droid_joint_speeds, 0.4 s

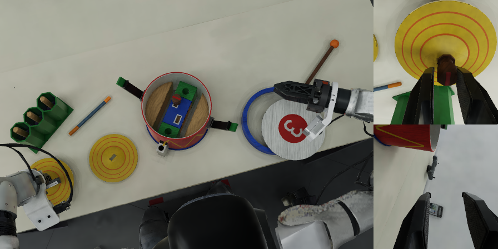R joints -30 -84 27 29 -55 -72 -47, 279 -213 172, 49 85 -16, -3 20 98, 31. L joints -99 100 -110 5 55 -57 -14, 222 322 66, 18 4 -98, -21 98 0, 19. Camera 86 30 932, 21 -5 -98, -24 -97 0

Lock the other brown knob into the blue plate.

[0.00, 0.00, 0.00, 0.00, 0.00, 0.00, 0.00, 0.61, 0.01, 0.00, 0.01, 0.00, 0.00, 0.01, 0.00, 1.00]
